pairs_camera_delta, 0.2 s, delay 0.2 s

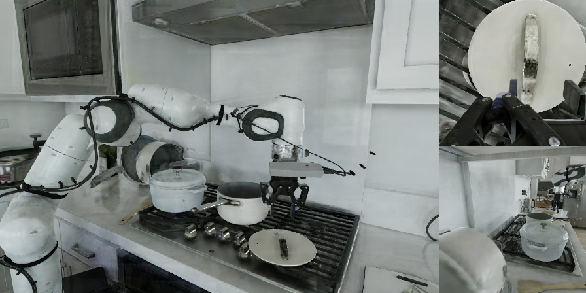R 188 204 788, -2 99 16, -100 -3 5, 55. Camera 489, 0 -99 -17

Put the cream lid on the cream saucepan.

position x=+4 y=+1 z=+2 rotation rx=+0.5 ry=-0.4 rz=-0.7 grip=-1
